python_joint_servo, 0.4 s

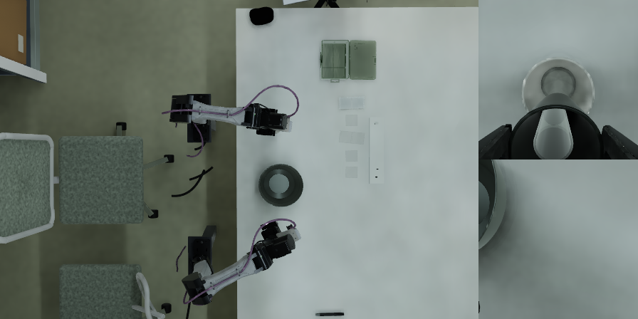R joints 25 88 78 -57 -1 0, 321 -155 202, 35 18 -92, 44 -90 -1, 89. L joints -7 77 62 -55 0 0, 293 276 172, 35 -4 -94, -11 -99 0, 49. Camera 173 176 1987, -1 -2 -100, 100 0 -1
right.servo_j([0.443, 1.534, 1.353, -0.988, -0.014, -0.005])
right.gripper.move(0.089)
left.servo_j([-0.114, 1.339, 1.083, -0.962, 0.001, 0.000])
left.gripper.move(0.049)

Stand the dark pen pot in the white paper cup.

right.servo_j([0.443, 1.528, 1.348, -0.989, -0.005, -0.003])
right.gripper.move(0.090)
left.servo_j([-0.115, 1.345, 1.080, -0.952, 0.002, -0.002])
left.gripper.move(0.044)
